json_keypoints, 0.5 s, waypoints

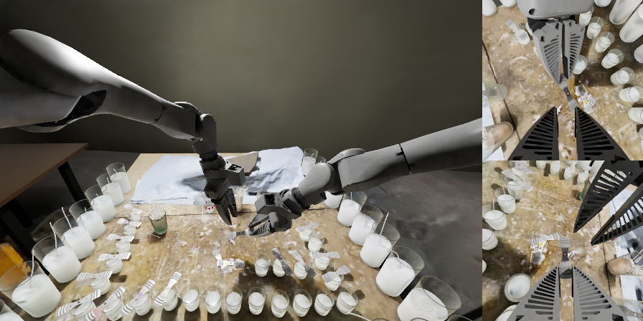R 518 -26 126, 24 50 -83, 93 11 34, 22. L 543 51 159, -11 -26 -96, -91 41 -1, 32. Base. Camera 47 25 678, 87 -1 -50, -1 -100 1
{"right": {"points": [488.4, -86.1, 225.1, 498.0, -27.9, 118.5, 537.4, -23.3, 132.9]}, "left": {"points": [555.5, 82.0, 274.4, 518.9, 61.7, 159.0, 566.2, 40.3, 159.5]}, "base": [0.0, 0.0, 0.000]}

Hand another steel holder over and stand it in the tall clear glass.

{"right": {"points": [533.0, -90.0, 251.2, 565.4, -72.1, 135.2, 589.8, -44.7, 153.5]}, "left": {"points": [555.6, 82.1, 274.2, 518.7, 61.9, 158.8, 566.7, 40.3, 159.2]}}
